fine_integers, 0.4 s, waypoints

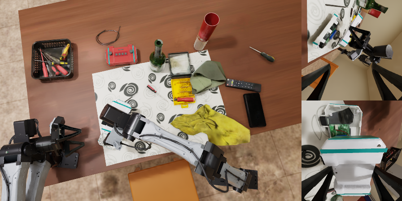R 188 137 97, 13 42 -90, 20 87 44, 89. L 99 256 171, 28 -92 -26, 47 -10 88, 97. Camera 102 -18 946, 22 2 -98, 10 -99 0
18844,13654,9652,3519,29618,6804,8913,9939,25633,17063,17083,6568,-977,9718

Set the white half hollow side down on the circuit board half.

18221,12883,8891,4047,29985,5512,7860,9891,25634,17475,16641,6450,-913,9820
